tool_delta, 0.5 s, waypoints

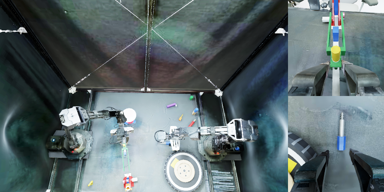R 200 1173 225, -20 98 -7, 0 7 100, 36. L -108 1159 210, 12 60 -79, -99 2 -14, 19. Camera 1238, 2 90 44, 100 -2 0

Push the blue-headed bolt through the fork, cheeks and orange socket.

R493507551491495503501 L500500501500501499481
